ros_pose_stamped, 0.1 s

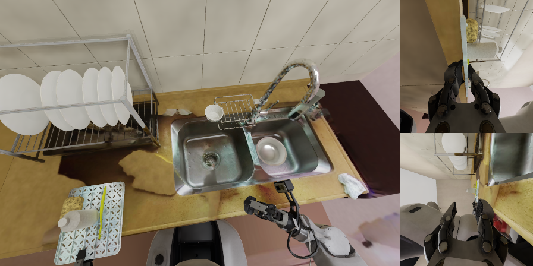R 213 -167 105, 44 90 3, 1 3 -100, 47. L 71 403 7, 99 12 0, 0 -1 100, 6. Camera 235 13 637, 41 -4 -91, -3 -100 3
right_pose: {position: {x: 0.2131, y: -0.1666, z: 0.1045}, orientation: {x: -0.679, y: 0.157, z: -0.161, w: 0.699}}
right_gripper: {position: 0.0467}
left_pose: {position: {x: 0.0711, y: 0.4033, z: 0.0074}, orientation: {x: 0.471, y: 0.526, z: 0.531, w: 0.468}}
left_gripper: {position: 0.0064}

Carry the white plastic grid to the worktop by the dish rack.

right_gripper: {position: 0.0481}
left_pose: {position: {x: 0.0693, y: 0.4031, z: 0.0042}, orientation: {x: 0.469, y: 0.533, z: 0.528, w: 0.466}}
left_gripper: {position: 0.0270}
